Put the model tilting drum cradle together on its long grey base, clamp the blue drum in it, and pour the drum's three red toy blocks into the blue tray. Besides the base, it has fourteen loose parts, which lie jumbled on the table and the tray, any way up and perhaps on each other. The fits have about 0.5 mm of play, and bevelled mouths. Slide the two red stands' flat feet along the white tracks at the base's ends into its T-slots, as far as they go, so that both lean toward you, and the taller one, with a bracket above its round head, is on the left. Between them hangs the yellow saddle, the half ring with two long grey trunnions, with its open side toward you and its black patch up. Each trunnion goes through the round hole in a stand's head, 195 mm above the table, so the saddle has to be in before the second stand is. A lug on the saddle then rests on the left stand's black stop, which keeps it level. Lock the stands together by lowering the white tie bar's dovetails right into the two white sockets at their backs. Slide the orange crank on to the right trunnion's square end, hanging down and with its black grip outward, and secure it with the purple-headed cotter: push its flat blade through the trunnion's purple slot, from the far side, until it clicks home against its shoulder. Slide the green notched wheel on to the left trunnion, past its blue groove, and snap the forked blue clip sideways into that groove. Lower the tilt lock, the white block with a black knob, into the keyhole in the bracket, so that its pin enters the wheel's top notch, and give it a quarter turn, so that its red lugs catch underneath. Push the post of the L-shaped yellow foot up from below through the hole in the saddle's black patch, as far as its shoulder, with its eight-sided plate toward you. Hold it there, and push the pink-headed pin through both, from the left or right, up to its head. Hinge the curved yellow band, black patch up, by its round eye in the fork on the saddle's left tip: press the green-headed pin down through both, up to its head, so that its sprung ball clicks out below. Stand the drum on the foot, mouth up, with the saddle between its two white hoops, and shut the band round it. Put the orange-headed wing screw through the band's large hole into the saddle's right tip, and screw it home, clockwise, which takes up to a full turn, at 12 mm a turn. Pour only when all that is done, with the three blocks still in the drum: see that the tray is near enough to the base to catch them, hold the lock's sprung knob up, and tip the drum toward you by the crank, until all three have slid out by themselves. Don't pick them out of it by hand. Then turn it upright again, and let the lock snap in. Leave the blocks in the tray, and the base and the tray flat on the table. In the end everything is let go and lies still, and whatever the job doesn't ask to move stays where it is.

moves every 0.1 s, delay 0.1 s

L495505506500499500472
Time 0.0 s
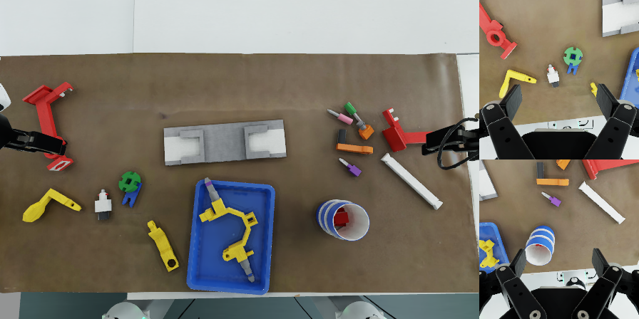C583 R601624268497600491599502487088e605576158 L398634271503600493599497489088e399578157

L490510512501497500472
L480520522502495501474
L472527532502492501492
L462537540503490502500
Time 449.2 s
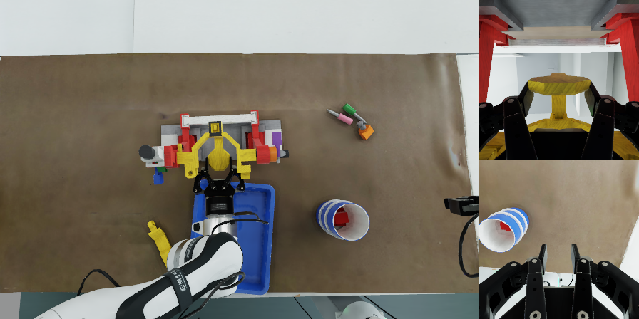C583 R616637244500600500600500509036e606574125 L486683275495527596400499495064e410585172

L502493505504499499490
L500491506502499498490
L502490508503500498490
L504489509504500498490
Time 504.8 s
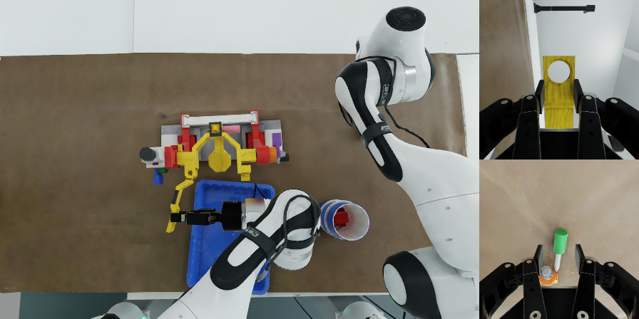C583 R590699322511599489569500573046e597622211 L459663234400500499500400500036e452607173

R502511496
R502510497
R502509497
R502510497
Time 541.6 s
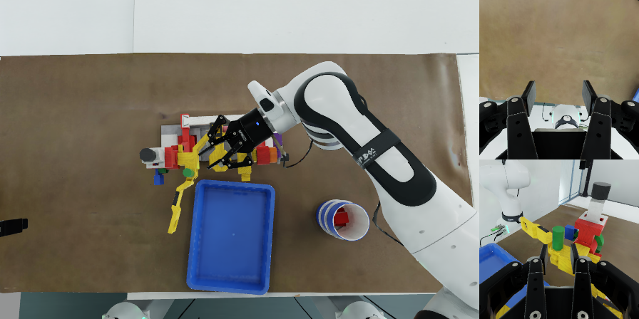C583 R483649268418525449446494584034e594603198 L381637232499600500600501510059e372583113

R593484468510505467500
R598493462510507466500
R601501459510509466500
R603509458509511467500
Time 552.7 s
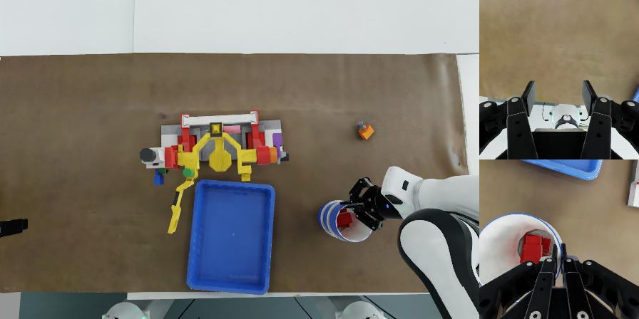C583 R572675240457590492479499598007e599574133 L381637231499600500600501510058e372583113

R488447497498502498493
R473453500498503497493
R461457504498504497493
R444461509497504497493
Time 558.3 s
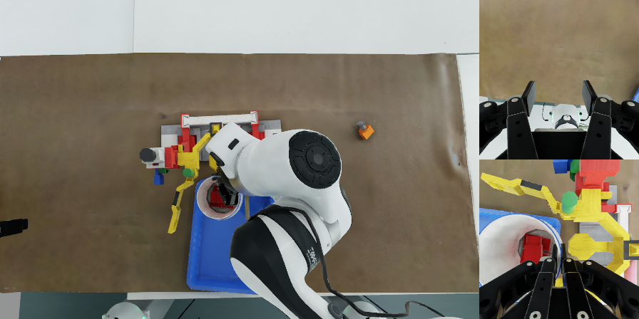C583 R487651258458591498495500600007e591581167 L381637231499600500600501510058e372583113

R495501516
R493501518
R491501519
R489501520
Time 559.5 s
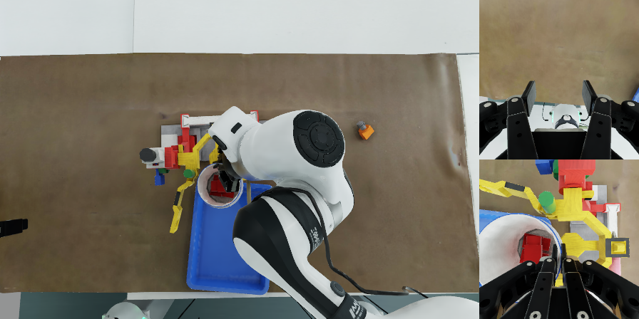C583 R488650265457590499496499600007e591583172 L381637231499600500600501510058e372583113

R492504511
R492504511
R492503510
R493503510
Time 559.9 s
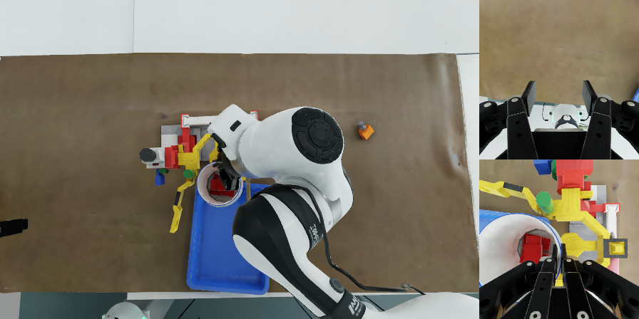C583 R488651266458591499496499600007e590584174 L381637231499600500600501510058e372583113

R494502509
R495500506
R496497501
R497497498
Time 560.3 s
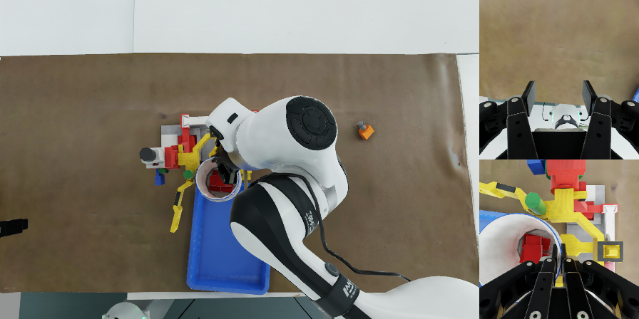C583 R486652269458591498495500600007e589586177 L381637231499600500600501510058e372583113

R499497497
R500498496
R501498497
R502499498
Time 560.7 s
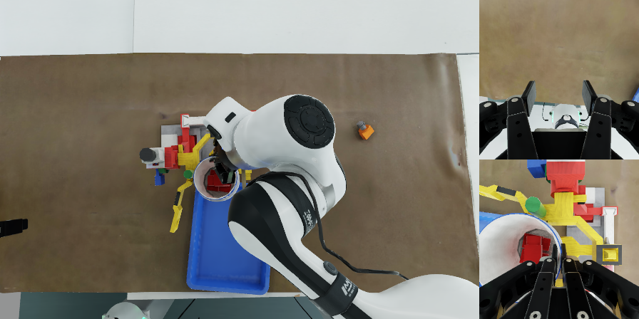C583 R485652269457590498495500600007e589586177 L381637231499600500600501510058e372583113

R502499498
R502499498
R502499498
R502499498
R502499498
R502499498
R502499498
R502499498
R502500498
R502501498
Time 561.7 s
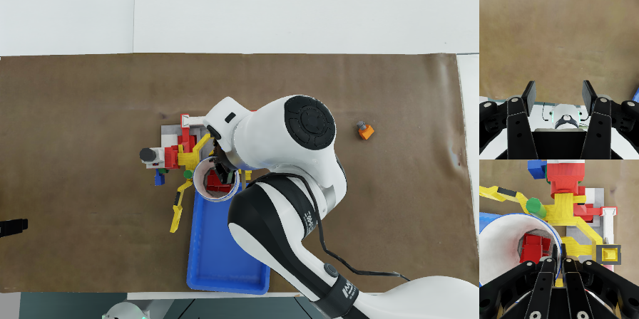C583 R485651269457590498495500600007e589586177 L381637231499600500600501510058e372583113

R502502498
R502502501
R502502504
R502501506
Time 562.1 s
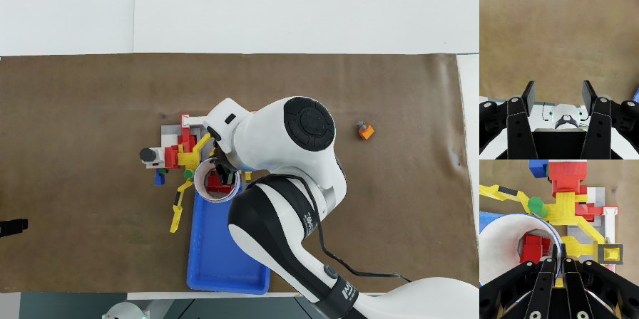C583 R486651268458591498495500600007e589586177 L381637231499600500600501510058e372583113

R501501507
R500501508
R500501509
R499501510
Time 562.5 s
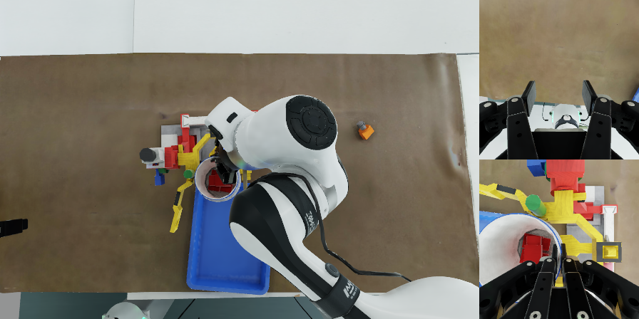C583 R486651269458591498495500600007e589586177 L381637231499600500600501510058e372583113

R498501511
R497501511
R497501513
R497501515
R497501518
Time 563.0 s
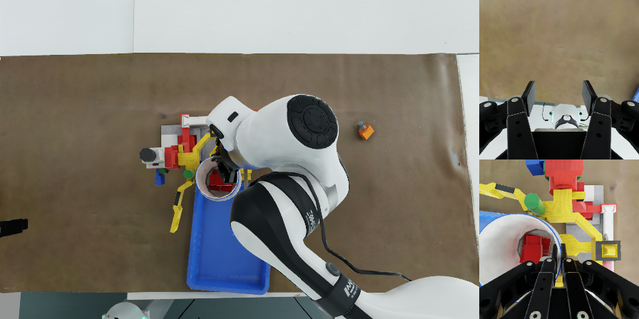C583 R487651269458591498496500600007e589586177 L381637231499600500600501510058e372583113

R496502520
R496502523
R496504522
R495505524
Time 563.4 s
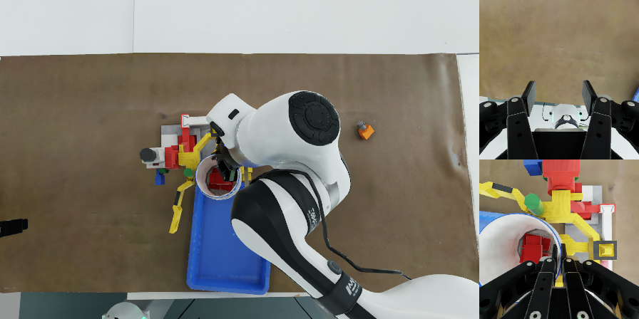C583 R487651271458591498496500600007e589586178 L381637231499600500600501510058e372583113

R495505525
R495505523
R495505523
R495505524
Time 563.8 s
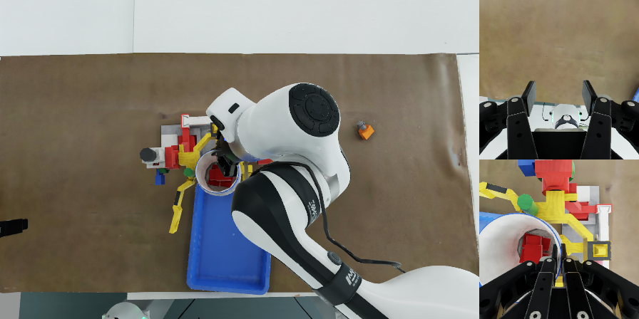C583 R487651273457590498496500600007e589588180 L381637231499600500600501510058e372583113

R496505522
R495505522
R495505523
R495505521
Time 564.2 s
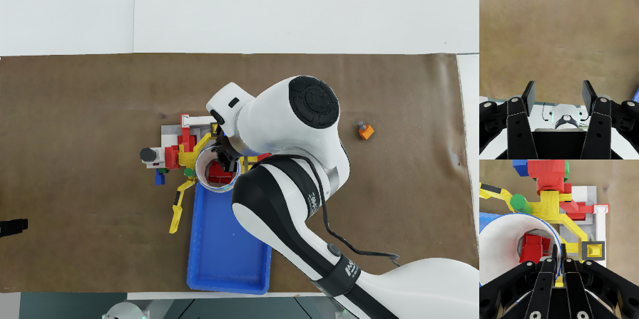C583 R487651275457590498496500600007e589589182 L381637231499600500600501510058e372583113

R495505522
R495505523
R495505521
R495505522
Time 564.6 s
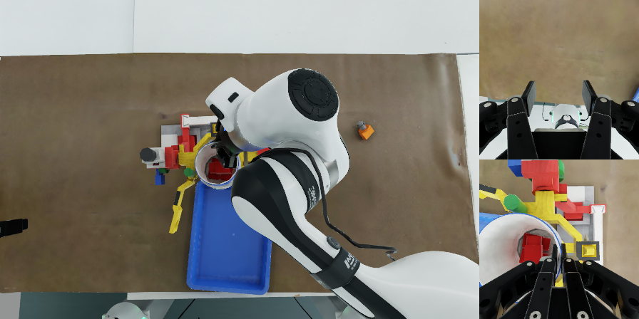C583 R486651277457590498496500600007e588591184 L381637231499600500600501510058e372583113

R495504523
R495504521
R495504522
R496503522
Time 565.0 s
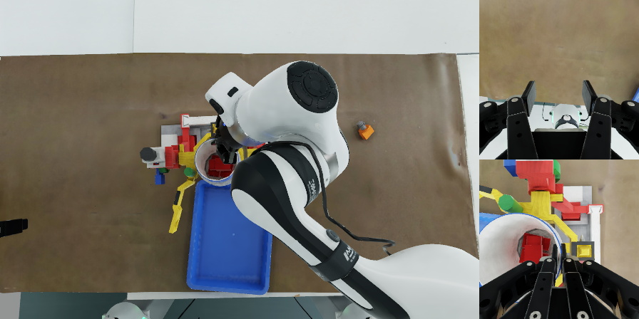C583 R486650279457590497496501600007e587592185 L381637231499600500600501510058e372583113

R496503520
R496503518
R496503517
R496503516
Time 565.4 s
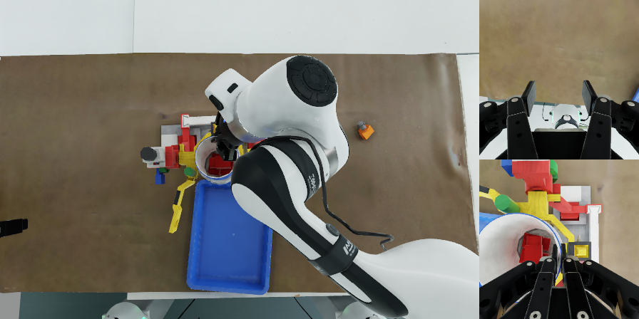C583 R486650281457590497495501600007e587594187 L381637231499600500600501510058e372583113

R496503516
R496503516
R496503515
R497501512
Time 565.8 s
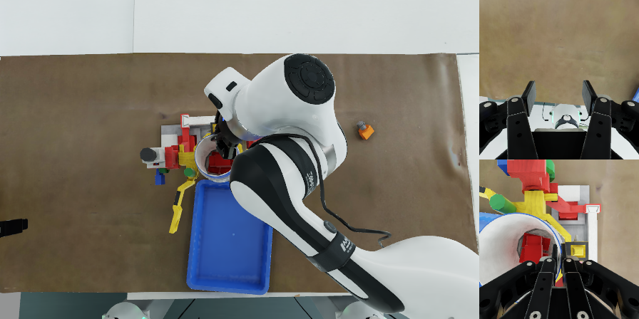C583 R486651282458591497495501600007e586595188 L381637231499600500600501510058e372583113

R498499508
R498499505
R498499503
R498499503
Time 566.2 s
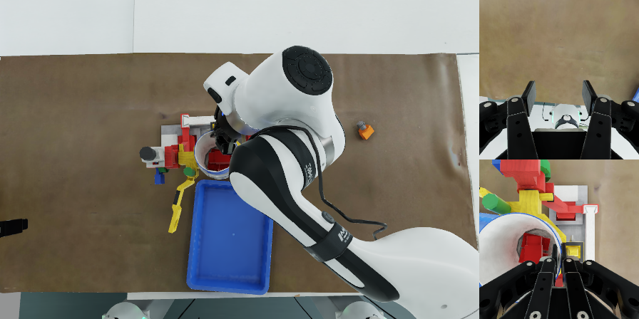C583 R486652284458591497495501600007e585597190 L381637231499600500600501510058e372583113

R499499502
R499499502
R499499502
R499499502
R499499502
R499499502
R499499502
R499500499
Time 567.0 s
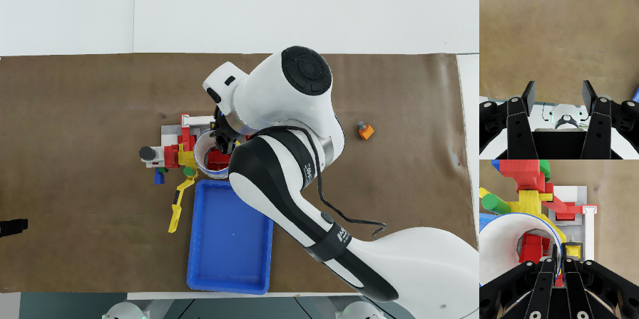C583 R485651284458591497495501600007e585597190 L381637231499600500600501510058e372583113

R498502496
R498502496
R498502496
R499502497
R499502497
R499502497
R499502497
R499502497
R499502497
R499501497503500500493
R500501498505500500493
R500501499507500500493
R501500499508500500493
R501500500508500501493
R502500500506500501493
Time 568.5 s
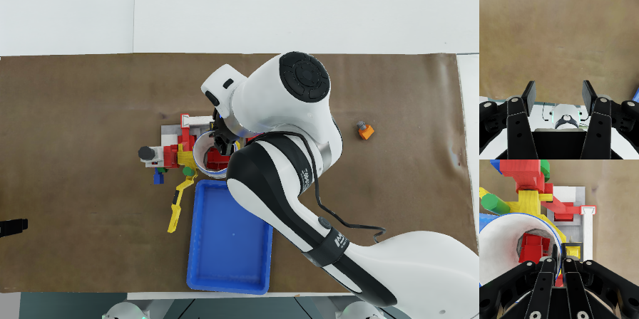C583 R485651284458591500495498600007e585596189 L381637231499600500600501510058e372583113

R502500501505500501493
R502500501504500501493
R502500501503500501493
R502500501503500501493
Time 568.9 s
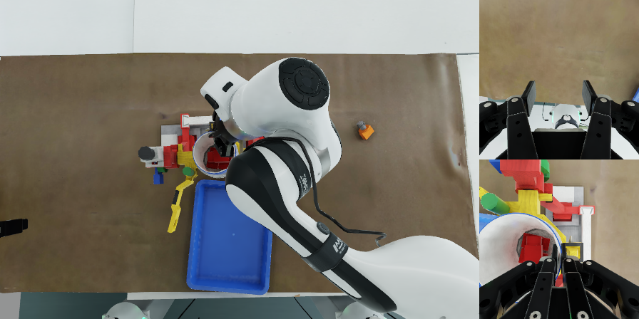C583 R485651284458591501495496600007e585595188 L381637231499600500600501510058e372583113

R502500501503500501493
R502500501503500501493
R502500501503500501522
R502500501503500501522
R502500501503500501522
R503501496502499500511
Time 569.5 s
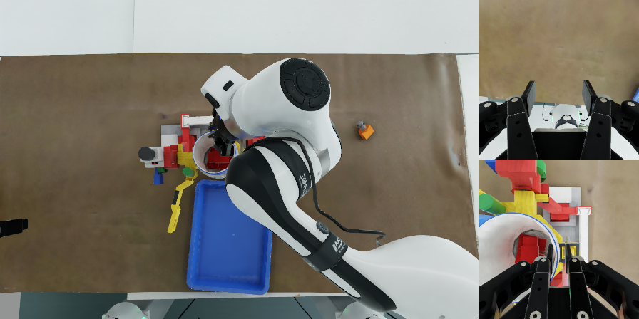C583 R485651286457590504496494600024e586595188 L381637231499600500600501510058e372583113

R503501492
R504501491
R504501491
R504501492
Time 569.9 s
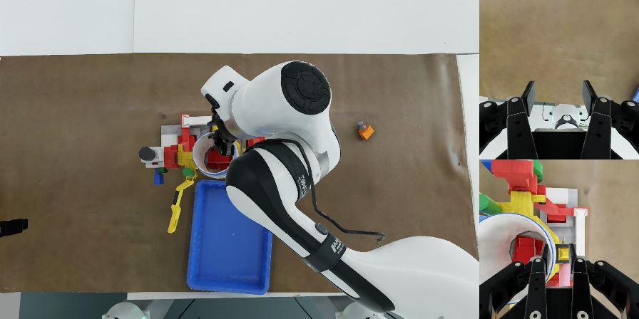C583 R484651286457590505495492600029e586594187 L381637231499600500600501510058e372583113

R504500494
R503499496
R501498497
R500499497
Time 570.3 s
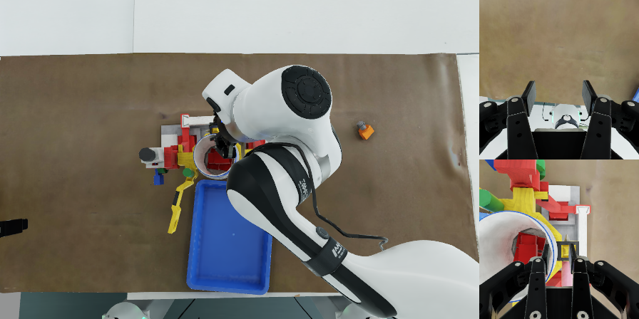C583 R486652285458591505495492600029e586593186 L381637231499600500600501510058e372583113

R499499498
R499499498
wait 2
R502490498
R504480498
R506472498
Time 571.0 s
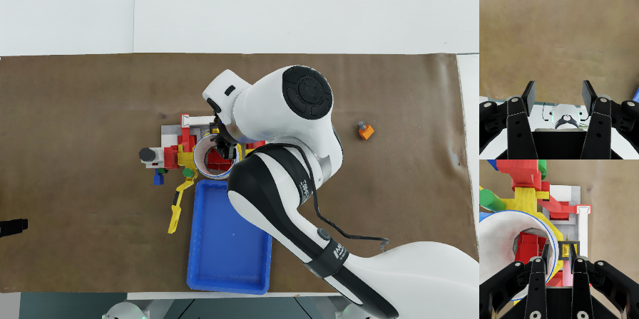C583 R486651284458591505495492600029e587593186 L381637231499600500600501510058e372583113

R505467498
R503470499
R501475500
R500483501
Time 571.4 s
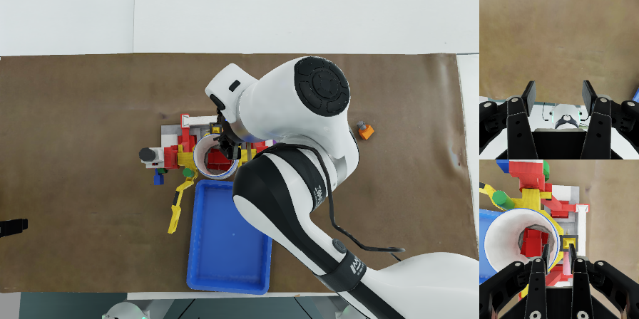C583 R488643283459591505494492599029e587591184 L381637231499600500600501510058e372583113

R499488502
R498493502
R497495502
R497496502
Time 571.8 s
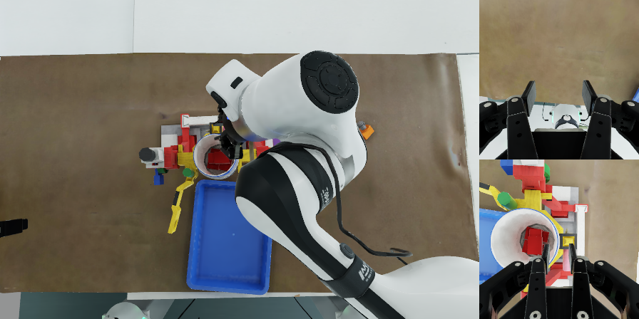C583 R489640283459591505494492599029e588591183 L381637231499600500600501510058e372583113

R496496502
R496496502
R497496502
R497498503
R497500503
R497502503
